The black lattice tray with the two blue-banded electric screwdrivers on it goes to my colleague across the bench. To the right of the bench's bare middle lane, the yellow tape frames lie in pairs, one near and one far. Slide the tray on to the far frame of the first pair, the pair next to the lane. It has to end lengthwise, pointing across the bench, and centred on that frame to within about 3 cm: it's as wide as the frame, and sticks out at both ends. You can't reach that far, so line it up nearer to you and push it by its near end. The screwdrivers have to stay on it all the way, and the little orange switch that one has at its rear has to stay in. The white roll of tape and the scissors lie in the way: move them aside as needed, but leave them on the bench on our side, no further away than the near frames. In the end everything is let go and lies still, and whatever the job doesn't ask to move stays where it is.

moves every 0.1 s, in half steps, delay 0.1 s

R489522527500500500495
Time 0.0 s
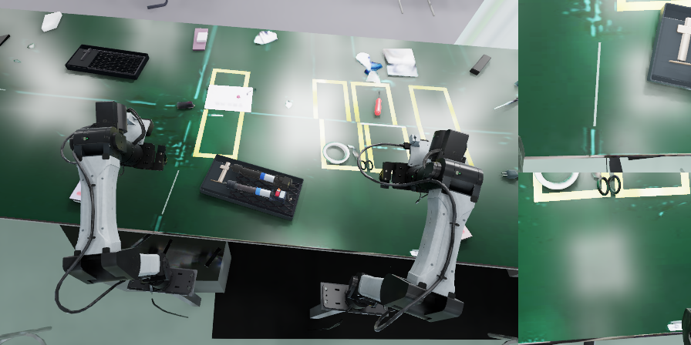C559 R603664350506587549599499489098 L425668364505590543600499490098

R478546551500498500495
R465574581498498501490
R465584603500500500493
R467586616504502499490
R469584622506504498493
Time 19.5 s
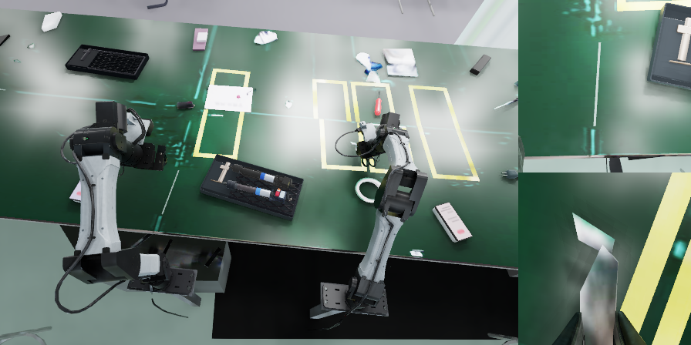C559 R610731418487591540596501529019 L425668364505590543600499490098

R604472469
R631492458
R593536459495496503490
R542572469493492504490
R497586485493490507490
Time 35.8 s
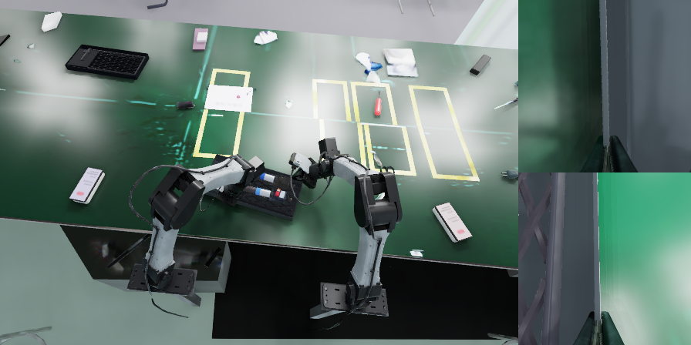C559 R540736389437575519530501595003 L474736366465593511531500595003

R493448507506498506500 L495456503504504502500
R490430514510498508500 L494442506505506504500
R487414521514500510498 L493428507506508506498
R491416526517504511497 L494432516508514504498
R494418531521508510497 L495438525511518505498
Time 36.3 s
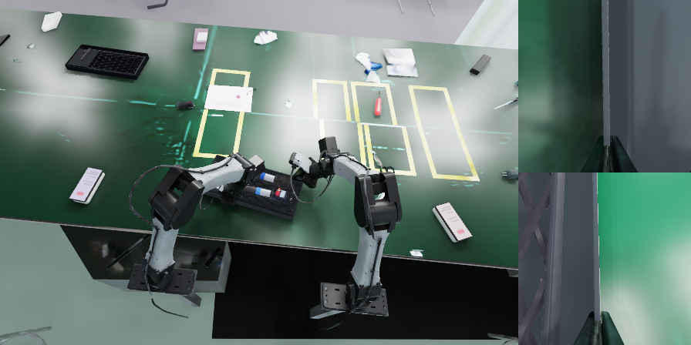C559 R540735388437576517530503595003 L474734365464593509530503595003

R504418531524518510498 L500444539512528504498
R510418529526524509498 L506444549514536503498
R518418519527532508498 L511446560516542502498
R527418518529538507498 L518448570517546501498
R531420518529540507498 L523448578520548501498
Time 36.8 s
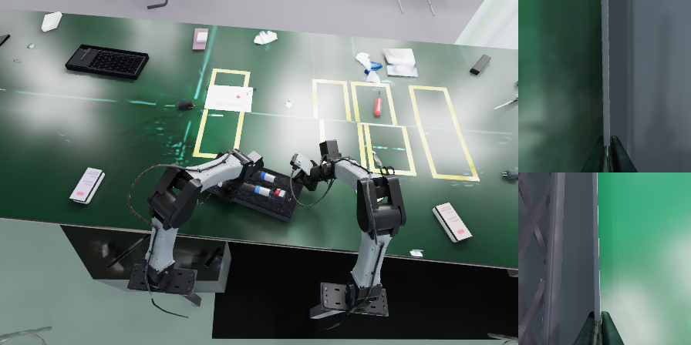C559 R541734385438576521539506592003 L473733368465593510539505592003

R533424521531542506498 L528450585520550501498
R533428521531544506498 L533452589522550500498
R535434520529546504498 L536458589519550499498
R534434518528546503498 L540458589521550498498
R531434518528546503498 L542456588521550498498
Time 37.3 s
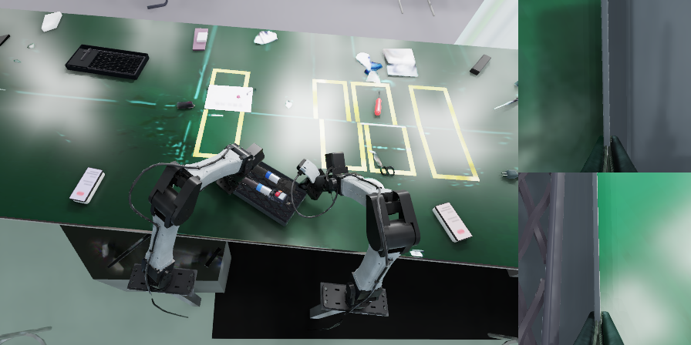C559 R546733378445576534558506581003 L476731377469593518559504581003

R528434517528548503498 L543452586521550498498
R526438514528548503497 L545450585521550498498
R525440512528550503497 L547450584521550498498
R525440512527550504498 L548450583521548498498
R524442510526552502498 L552448581521548496498
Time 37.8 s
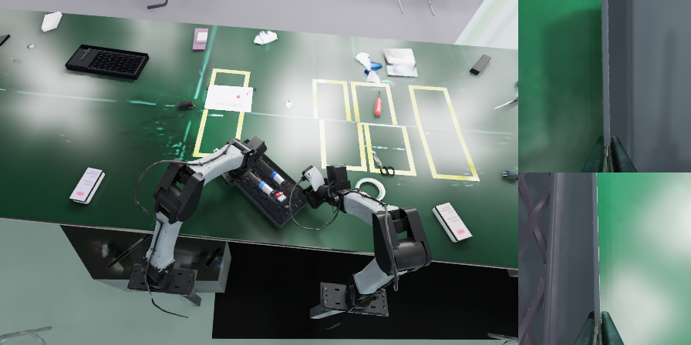C559 R549732371454576546575505566003 L481731386474593525576504565003

R524442510526554502498 L555448581521548496498
R524444508526554502498 L557446578521550496498
R526446507526556502498 L561446577523548494498
R527448504524558501497 L562444574523548494498
R526450502524558501498 L563444573523548494498
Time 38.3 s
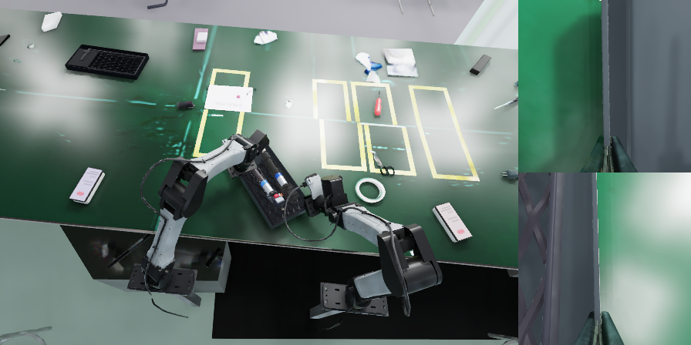C559 R550731364466577554588505547003 L486731394481594529588504547003

R527452501524560501498 L567440571523548492498
R528454498524560501498 L572440568523548492498
R528458496523562499498 L574440564523548492498
R529460493522562500498 L577438561522548490498
R529462490522562500498 L579438558522546490498
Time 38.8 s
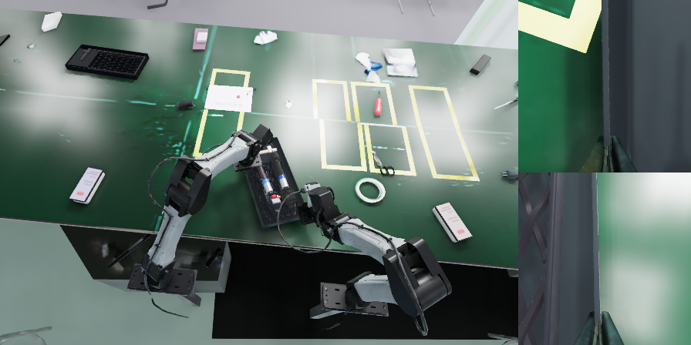C559 R548731356480577560596505526003 L492731400488594532597504525003

R532464486521562498498 L584436554522546490498
R529466483521562498498 L586436549521546488498
R528470481519562497498 L585434544521546488498
R528470481519560497498 L584434543522546486498
R528468484518558495498 L583430541522546486498
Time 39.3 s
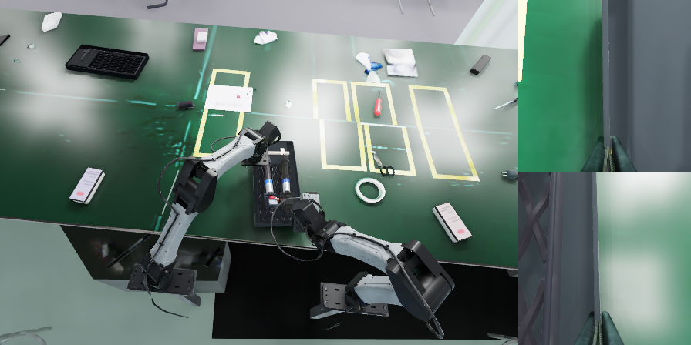C559 R545731348495577563600505502003 L502731404495594534600504502003

R526468485517558493498 L584428540522546486498
R523470484517556493498 L588426538520546484498
R525472483518556491498 L585428534519546485498
R527474482518554491498 L587428529519546485498
R522472486517550489498 L589428525518544483498
